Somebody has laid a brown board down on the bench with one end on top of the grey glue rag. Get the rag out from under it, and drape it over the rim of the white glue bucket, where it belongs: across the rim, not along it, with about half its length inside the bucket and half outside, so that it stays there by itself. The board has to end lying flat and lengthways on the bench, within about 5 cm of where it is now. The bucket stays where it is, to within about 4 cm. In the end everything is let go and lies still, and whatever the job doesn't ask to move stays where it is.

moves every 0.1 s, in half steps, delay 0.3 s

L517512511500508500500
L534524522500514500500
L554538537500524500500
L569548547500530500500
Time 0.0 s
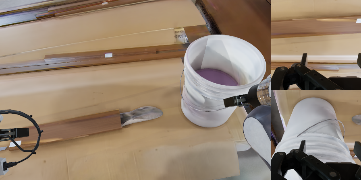C553 R581648346495589545401500489088e584600197 L390649322495590544401500489088e420601177

L572550551498530499500
L574552553499532497500
L574550553499532497500
L573550555499534497500
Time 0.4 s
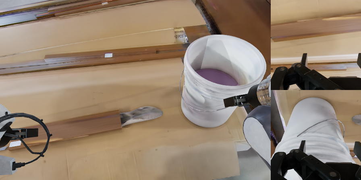C553 R581648346495589545401500489088e584600197 L396654326498590544400499499088e417598179

L574552553499534497500
L574552553499534497500
L574554553499534497500
L574554553499534497500
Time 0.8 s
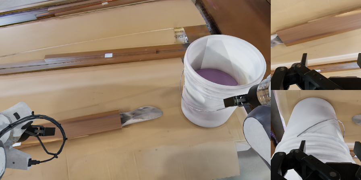C553 R581648346495589545401500489088e584600197 L407662333505590544401498514088e410592186

L573552555499534497500
L570552556499532497500
L571548559498532499500
L571548561498532499500
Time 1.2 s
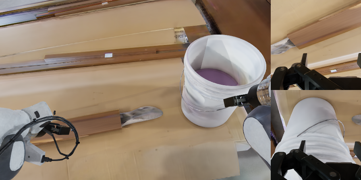C553 R581648346495589545401500489088e584600197 L418670340512590542405498530088e405585198

L572548563498532499500
L571548565498532499500
L569550564498532499500
L568550566498532499500
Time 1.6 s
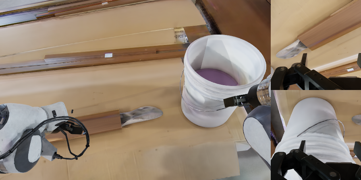C553 R581648346495589545401500489088e584600197 L429678346519590539411499545088e401579212

L568550566499532502500
L568550566499532502500
L568550566501532503500
L568550566501532503500
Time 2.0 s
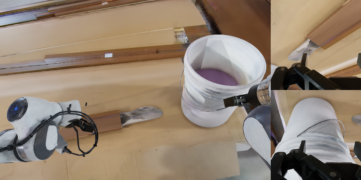C553 R581648346495589545401500489088e584600197 L439686352526590535420500559088e401575229

L568552568501530503500
L568552568503530503500
L568552568502532505500
L570554567500532504500
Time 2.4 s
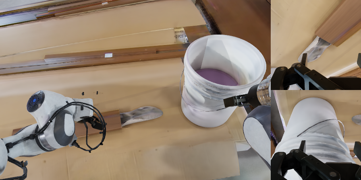C553 R581648346495589545401500489088e584600197 L450694359532590529430501572088e408575245

L570552567499532504500
L570552567499532502500
L573552566499532502500
L572552563500532500500
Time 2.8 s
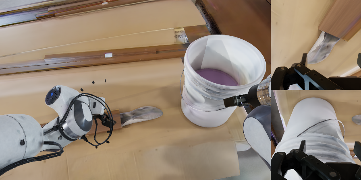C553 R581648346495589545401500489088e584600197 L460701366535590525442500582088e421577258

L567550559500530500500
L559546556501526498500
L551538551501522498500
L537526541501516498500
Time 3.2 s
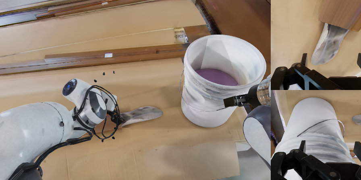C553 R581648346495589545401500489088e584600197 L471709373537591518456500590088e434583268

L532520534501514496500
L527514528500512496500
L526510526500512496500
L523508522500510496500
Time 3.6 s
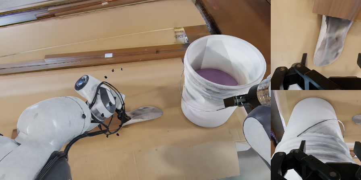C553 R581648346495589545401500489088e584600197 L477715379538591514466499594088e441588275

L522508522500510496500
L517506517500508496500
L517508517500508496500
L517508517500508496500
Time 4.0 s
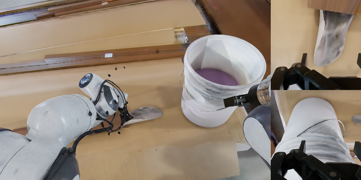C553 R581648346495589545401500489088e584600197 L480717381538591512470500595088e443591278

L519508518500508496500
L516506515500506496500
L512502513
L509500510
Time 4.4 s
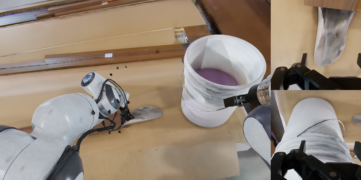C553 R581648346495589545401500489088e584600197 L482719382539591511473500596088e444593279

L507498509
L505496509
L506496507
L506498507
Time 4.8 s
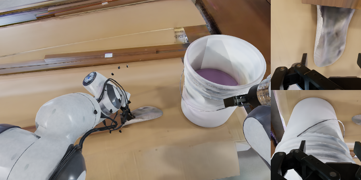C553 R581648346495589545401500489088e584600197 L483719383539592511474500597088e445594280

L504500506
L503502503
hold
hold
